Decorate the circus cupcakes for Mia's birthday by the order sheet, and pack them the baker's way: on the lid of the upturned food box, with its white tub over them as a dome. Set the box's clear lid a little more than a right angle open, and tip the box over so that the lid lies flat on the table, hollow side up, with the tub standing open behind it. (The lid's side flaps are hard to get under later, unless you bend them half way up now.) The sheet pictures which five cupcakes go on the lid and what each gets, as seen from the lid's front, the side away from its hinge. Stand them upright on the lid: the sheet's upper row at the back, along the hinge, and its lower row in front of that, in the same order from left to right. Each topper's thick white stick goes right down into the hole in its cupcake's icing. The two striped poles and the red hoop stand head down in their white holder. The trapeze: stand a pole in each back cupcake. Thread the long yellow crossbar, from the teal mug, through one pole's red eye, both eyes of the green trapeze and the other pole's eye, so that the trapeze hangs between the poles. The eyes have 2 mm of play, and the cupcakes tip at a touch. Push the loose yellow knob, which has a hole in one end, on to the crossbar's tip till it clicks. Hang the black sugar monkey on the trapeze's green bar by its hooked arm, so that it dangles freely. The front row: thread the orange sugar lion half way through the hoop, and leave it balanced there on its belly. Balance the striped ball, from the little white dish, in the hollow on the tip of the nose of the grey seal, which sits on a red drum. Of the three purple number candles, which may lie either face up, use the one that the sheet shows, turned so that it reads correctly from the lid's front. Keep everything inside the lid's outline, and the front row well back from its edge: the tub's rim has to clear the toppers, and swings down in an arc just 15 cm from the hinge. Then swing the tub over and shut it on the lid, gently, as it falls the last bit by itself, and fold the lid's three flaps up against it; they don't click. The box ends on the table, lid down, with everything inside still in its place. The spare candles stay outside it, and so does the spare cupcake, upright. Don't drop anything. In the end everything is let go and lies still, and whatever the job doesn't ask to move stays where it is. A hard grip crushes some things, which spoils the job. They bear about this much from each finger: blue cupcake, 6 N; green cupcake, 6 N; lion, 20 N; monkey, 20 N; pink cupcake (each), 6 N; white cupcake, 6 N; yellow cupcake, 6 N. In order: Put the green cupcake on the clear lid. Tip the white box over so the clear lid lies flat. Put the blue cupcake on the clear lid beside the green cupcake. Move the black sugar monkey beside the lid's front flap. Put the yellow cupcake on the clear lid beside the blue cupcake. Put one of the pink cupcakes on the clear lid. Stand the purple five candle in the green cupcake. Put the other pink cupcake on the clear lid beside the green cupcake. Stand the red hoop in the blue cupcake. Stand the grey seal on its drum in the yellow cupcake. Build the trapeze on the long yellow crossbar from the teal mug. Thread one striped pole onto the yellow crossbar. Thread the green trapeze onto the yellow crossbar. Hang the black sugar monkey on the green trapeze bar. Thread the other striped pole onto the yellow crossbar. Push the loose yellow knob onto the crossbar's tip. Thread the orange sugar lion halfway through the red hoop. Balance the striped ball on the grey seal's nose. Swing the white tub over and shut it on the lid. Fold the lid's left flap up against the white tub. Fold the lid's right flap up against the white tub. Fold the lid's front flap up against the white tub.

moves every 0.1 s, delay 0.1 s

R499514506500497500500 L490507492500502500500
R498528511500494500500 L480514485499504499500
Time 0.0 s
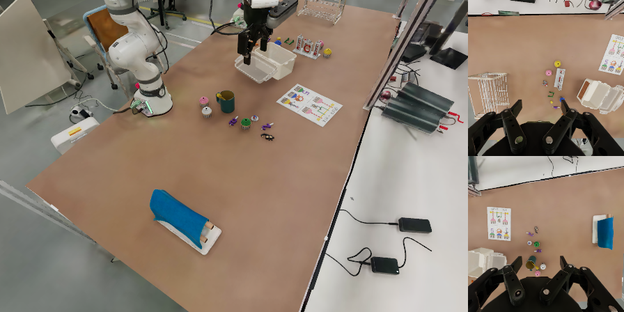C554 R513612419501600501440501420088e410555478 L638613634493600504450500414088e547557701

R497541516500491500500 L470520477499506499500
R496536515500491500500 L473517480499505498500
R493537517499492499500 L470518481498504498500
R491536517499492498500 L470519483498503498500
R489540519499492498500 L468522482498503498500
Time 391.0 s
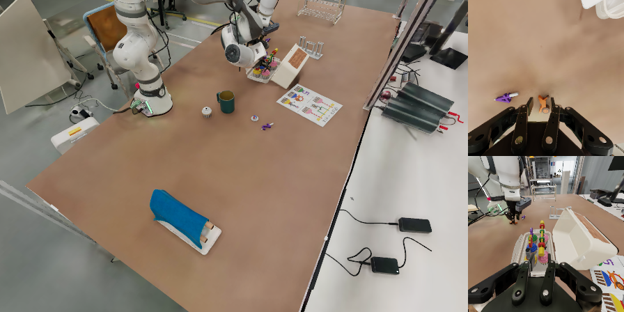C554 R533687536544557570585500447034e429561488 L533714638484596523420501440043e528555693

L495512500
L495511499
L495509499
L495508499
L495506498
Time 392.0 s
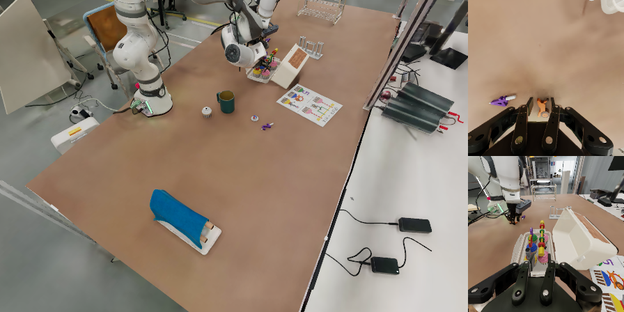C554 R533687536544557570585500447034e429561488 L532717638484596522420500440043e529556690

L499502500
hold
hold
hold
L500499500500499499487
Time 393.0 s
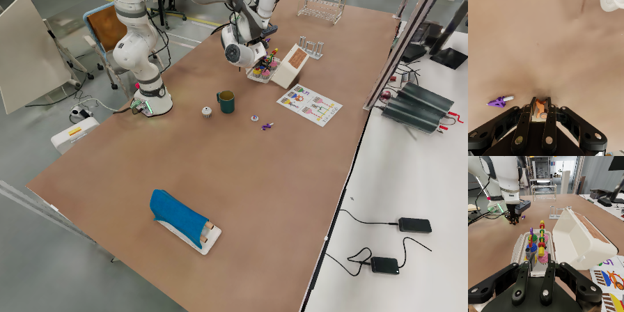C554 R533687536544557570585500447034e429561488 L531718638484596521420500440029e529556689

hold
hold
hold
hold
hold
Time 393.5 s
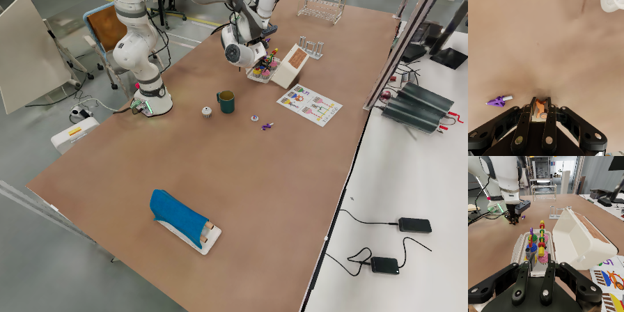C554 R533687536544557570585500447034e429561488 L531718638485597521420500440029e529556690

hold
L501493501
L501486501
L501480501
L501475502
L500479503
L500485504
L500491505
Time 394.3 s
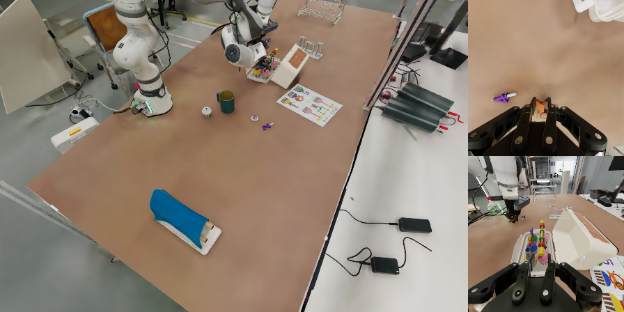C554 R533687536544557570585500447034e429561488 L531713637485597519420500440029e527554694

L499496505
L500498504
L500499502
hold
hold
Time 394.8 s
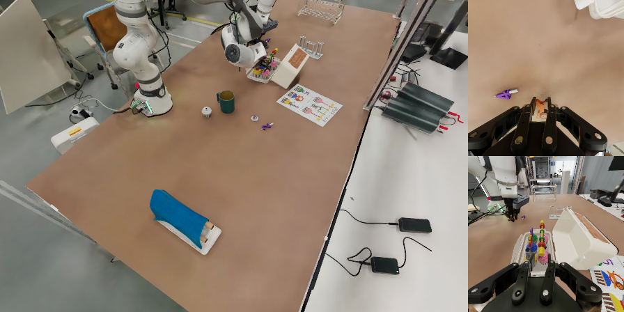C554 R533687536544557570585500447034e429561488 L531711639485597521420501440029e526554697

hold
L501500498
L501500498
L501500498
L501500498
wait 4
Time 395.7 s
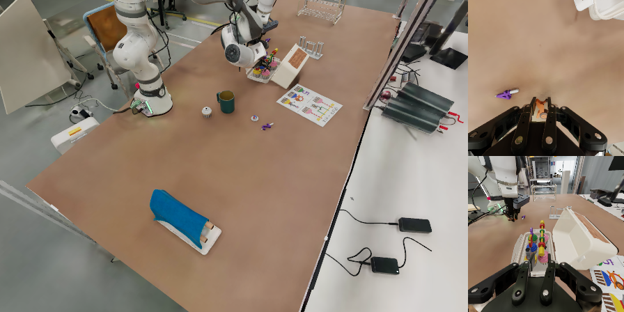C554 R533687536544557570585500447034e428561488 L531711638485597521420501440029e526554697

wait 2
R502487501505504504500 L503484492497496499500
R503474501510508509500 L506468483494492497500
R505461501515511513500 L511451468490487495500
R506451501517511514500 L514440458487484494500
R505447500518510515500 L517436451486483495500
R503447500519509517500 L519437449487483496500
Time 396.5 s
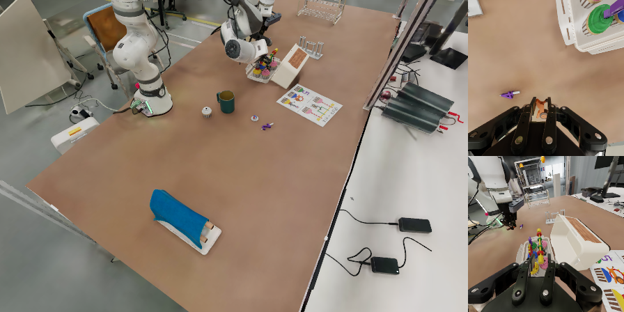C554 R536677536546553571577515438034e424559489 L535699628488599511428499431029e524552705

R503449500519509518500 L521441447488484497500
R504450500519509518500 L522445445489484497500
R506453501519508518500 L522449443489485498500
R508454502519508519500 L523451441490485498500
R509461503517506517500 L520458447491487499500
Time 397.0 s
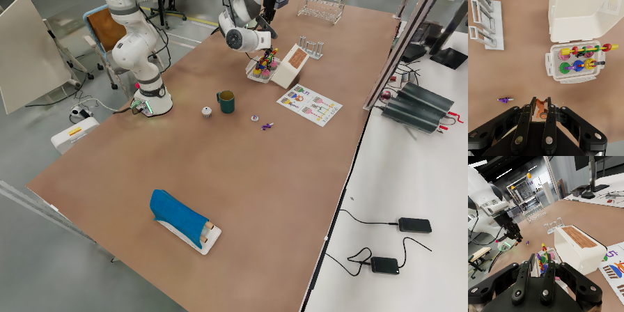C554 R539659536547546575562543435034e415556490 L542677607492599492442489419029e521551713

R509467503515505515500 L518465453493489499500
R509473503513504514500 L516472457494490500500
R507481502511502511500 L512483466496493500500
R508483503511501511500 L512484465496493500500
R509484503511502511500 L513483463496493500500
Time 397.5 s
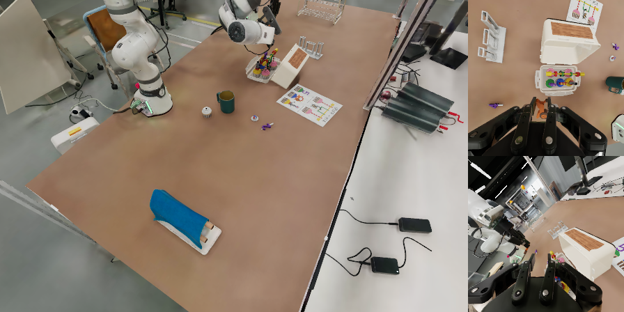C554 R541648538548541578549561438034e412555491 L548662592495598481453481414029e522551711

R510483504512502512500 L514480459495492500500
R510486503510501510500 L512484464495493500500
R510488505510501511500 L513484463495493501500
R511490507511502511500 L513484460494492501500
R513491509512502512500 L515481455493491501500
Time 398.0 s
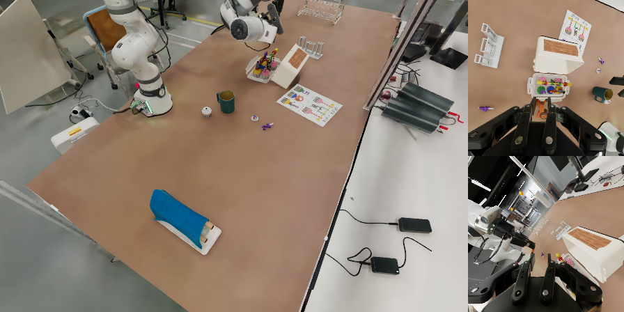C554 R543643539547538580539572443034e412555491 L552654581497597475461476411029e524552707

R512493509511501511500 L512485461494492500500
R511496508509500508500 L513486458492492500500
R510499506506499505500 L513486456491491501500
R509501505505499504500 L514486454490490501500
R508501504504499503500 L513488457491491501500
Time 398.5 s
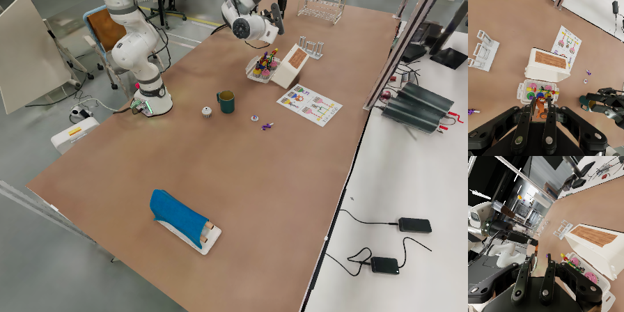C554 R544641541546536581531579447034e413555490 L556646569500594467470468410029e526553702

R508500504504499503500 L512492460491491501500
R507500503503499502500 L510496465491492501500
R506501502 L509498469492493501500
R503501500 L507500474492494501500
L506500477493495501500
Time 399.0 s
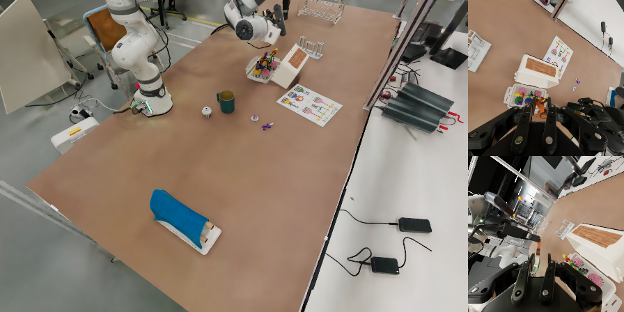C554 R546641542545534582530581450034e415556490 L559643559502591459479460411029e528554697

L505500479494495501500
R498500499 L505500480494495501500
R497500499 L505500480494496501500
R497500499 L504500480494496501500
R497500499 L503501483495497500500
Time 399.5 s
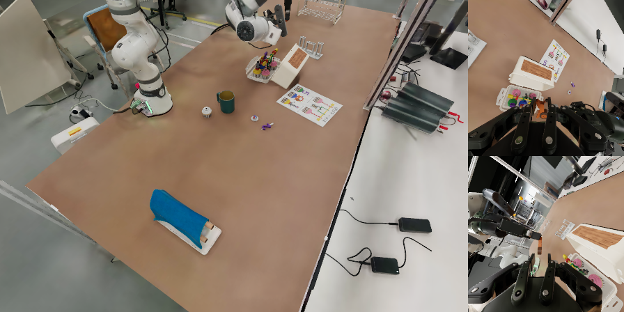C554 R547641542545534583530582451034e416556489 L561642555503589455484456412029e529554696

R498499499 L502502486496498500500
R498499499 L501502488497499500500
R498499499 L501502490497499500500
R498499500 L501502490497499500500
R498499500 L501502490497499500500
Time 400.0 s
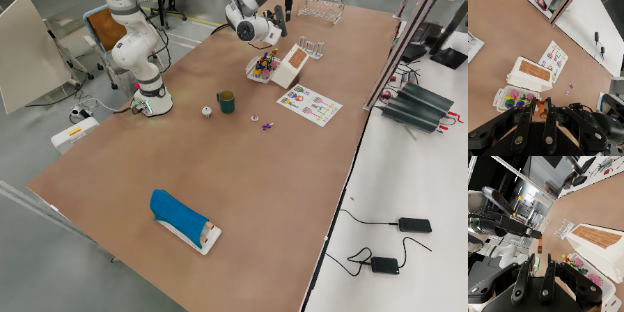C554 R547642542545534583530581450034e416556489 L562641554504589454486455412029e529555695

R498499500 L500503492
R498499500 L499503494
R498500500 L500501497
R498501500
R498502499 L502498500
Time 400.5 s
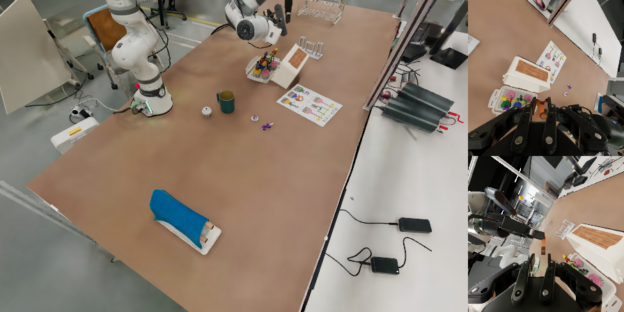C554 R547641542545534583530581450034e416556489 L561642551504587452486453413029e529555693

R498502499 L501498501
hold
hold
L499500502
hold
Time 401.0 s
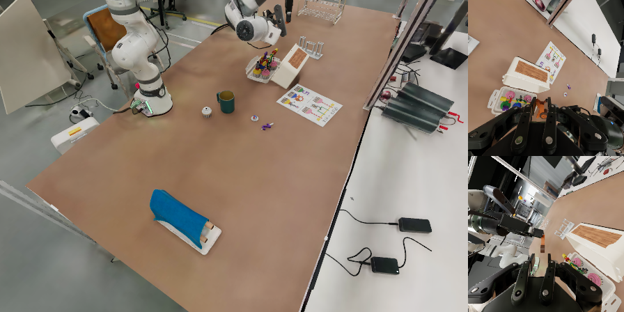C554 R546641542545534583530581450034e416556489 L562642551504587451486452413029e530555693

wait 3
R505503506
R508506510501501502500
R509506511
R512508513
R515509512
R518509512
R519508510
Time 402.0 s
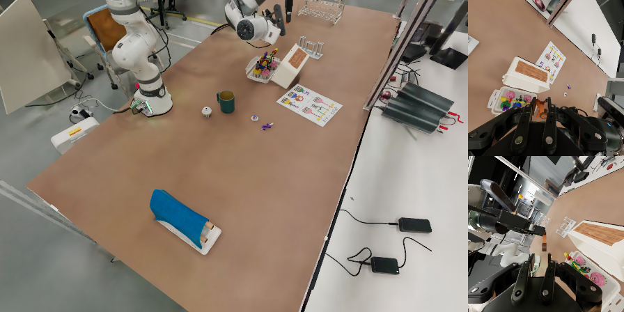C554 R545642545543535583529582451034e416556490 L562642551504587451486452413029e530555693

R520507510
R521506510500503500500
R521506510500503500500
R521507511501503500500
R520507510501503500500
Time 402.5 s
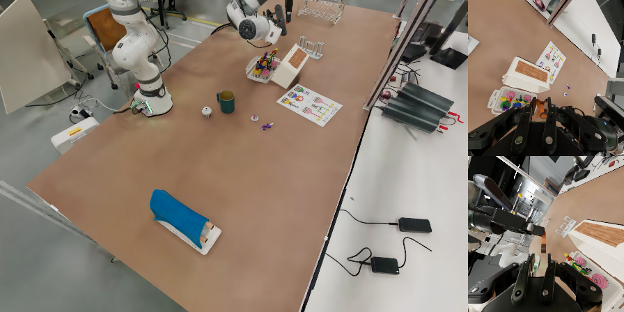C554 R547644548542535583529582451034e418557490 L562642551504587451486452413029e530555693

R519506508501504500500
R518505506501504500500
R517503504501504500500
R516503504501504499500
R516503503501504499500
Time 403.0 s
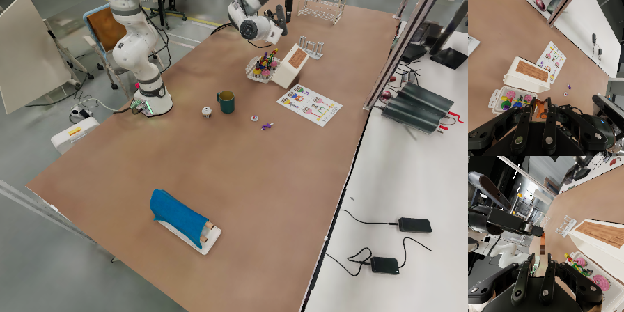C554 R548645549542535584529582451034e420557490 L562642551504587452486453413029e529555693

R516503503501503499500
R513503503
R510503502
R506502501
R503501499
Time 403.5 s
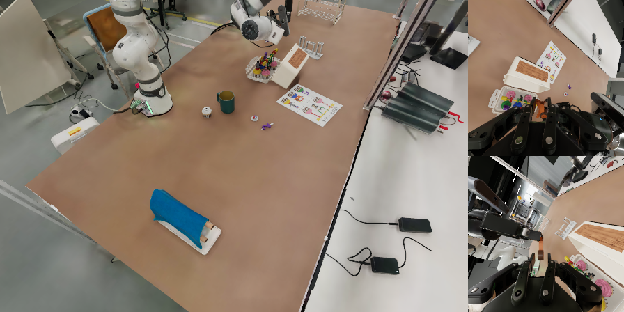C554 R551645550544535583527583451034e422558489 L562642551504587452486453413029e529555693

hold
R498498499
R498498499
R498498499
R497498499
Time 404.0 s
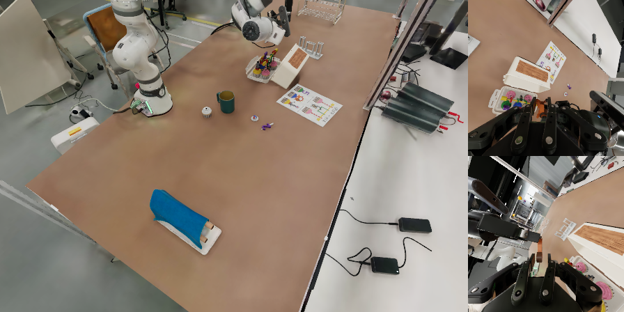C554 R552646550545534583528582451034e424559489 L562642551504587452486453413029e529555693

R497498499
R497498499
R497499500
R497499500
R496498501
R495498502
R495498502
R495499501
R496501500500501501479
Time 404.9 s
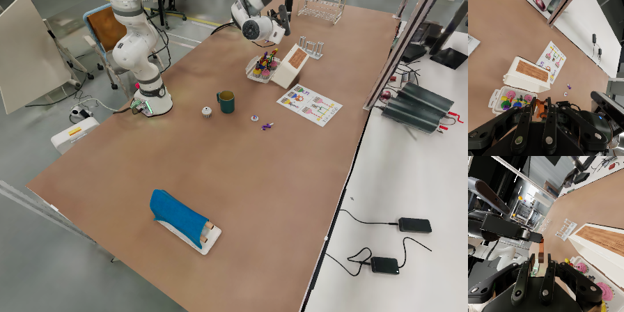C554 R552645551545534583529582451034e423558489 L562642551504587452487453413029e529555693

R496502500500501501479
R496502500500501501482
R496502500499500501492
R497501500
R498501500
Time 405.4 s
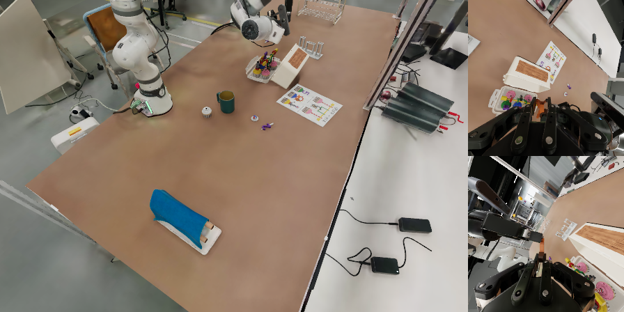C554 R552645551545534583529582451013e423558489 L562642551504587452487453413029e529555693

R498501500
R498501500
R498501500
R499501500
hold
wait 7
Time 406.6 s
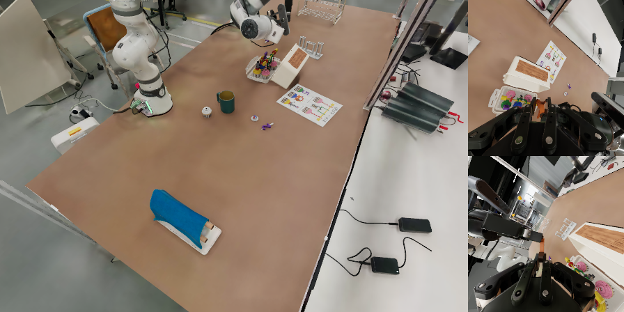C554 R551644551545535582528582450013e422558489 L561642551504587452486453413029e529555693

hold
hold
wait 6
L501500499500500500518
L501500499500500500518
L500500499500500500514
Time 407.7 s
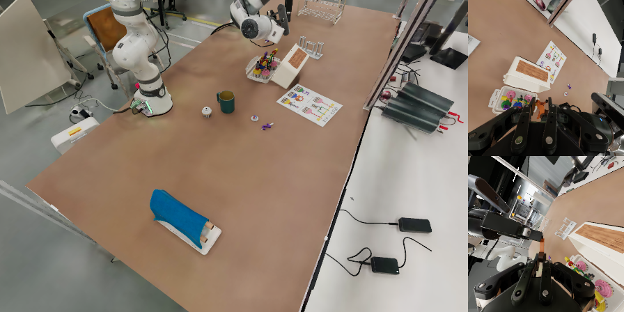C554 R551645551544535582528582450013e422558490 L562642552504588452487453413037e529555693

R502499499 L495500498500501500505
R503498499 L492500497
R503498499 L491500497
R502498500 L492500497
R502498500 L494500498
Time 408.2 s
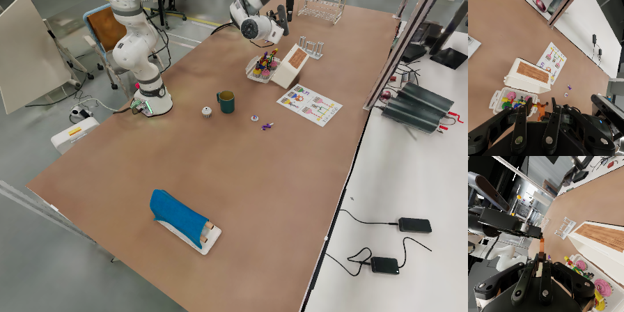C554 R550645551544535582528582450013e422558490 L563642552504587452486453413047e530555693

R502498500 L497500498
R502498500 L500501499
R502498500
R502498500 L501491505
R502498500 L500481511
R502498500 L500472516
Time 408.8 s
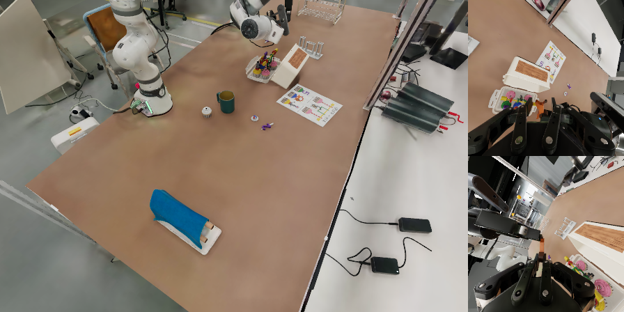C554 R551645551544535582528582450013e422558490 L561641551504587451485452413047e529555694

L499466523
R497497503495504504500 L499462528
R493495506489507509500 L499461532501501500500
R485498511483510512500 L498476533501508497500
R476500517479510514500 L497492534501515494500
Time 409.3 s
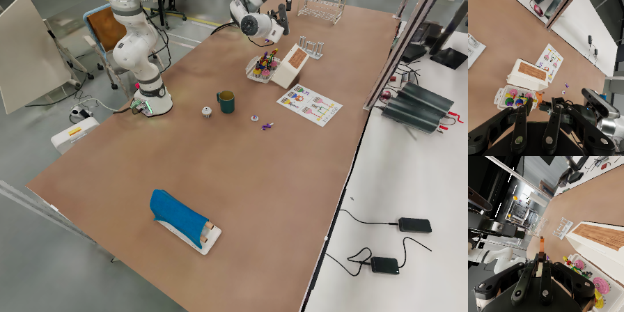C554 R551646550546541579522581445013e421558491 L561629556505587451484453413047e527553700

R468508520478511514500 L495510536501521492500
R463519519477512514500 L494523538501523491500
R460531516478512513500 L493528539500523491500
R461538513480511512500 L493529539498523491500
R468533508484509509500 L493523533497518493500
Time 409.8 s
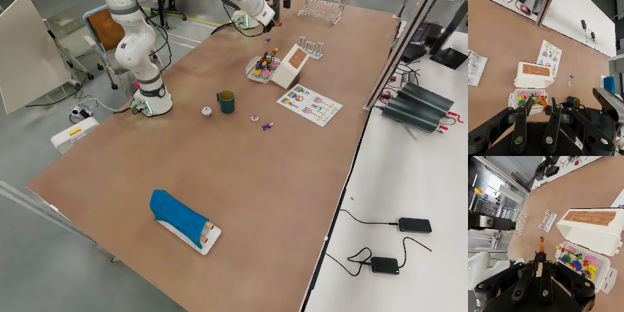C554 R543650560546567559500566425013e413555497 L560633565501588453458457420047e524552707

R471535507485509508500 L493524534497517493500
R472537507484509507500 L493525534497517493500
R474537508485509507500 L493525533497516493500
R475539511486509507500 L493528534497516493500
R481531509490506505500 L495520527497511495500
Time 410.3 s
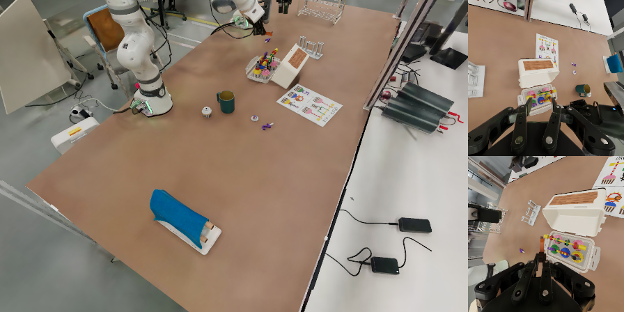C554 R533662564543581539484549415013e413556499 L558643574498588452437462432047e523551713

R483531507491506504500 L494522528497512495500
R488525503493505503500 L496514521497508497500
R487528505492506503500 L495516523497509496500
R485535508489507505500 L495522527497512495500
R482543510487509506500 L493530532497515494500
